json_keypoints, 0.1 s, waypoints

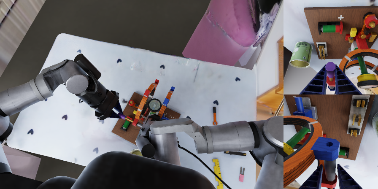R 295 17 158, 30 20 -93, -94 23 -25, 28. L 320 123 157, -11 -46 -88, 97 -24 0, 16. Camera 140 -12 915, 36 8 -93, 23 -97 0
{"right": {"points": [258.5, -6.7, 270.2, 317.2, 11.8, 164.4, 272.0, 22.8, 152.2]}, "left": {"points": [333.0, 178.5, 262.6, 337.3, 119.2, 156.8, 302.4, 127.8, 156.7]}}

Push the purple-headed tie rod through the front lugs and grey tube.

{"right": {"points": [257.5, -7.3, 269.7, 316.0, 11.3, 163.7, 269.5, 22.0, 151.4]}, "left": {"points": [331.8, 173.4, 263.6, 328.6, 116.0, 157.8, 309.2, 120.8, 157.7]}}
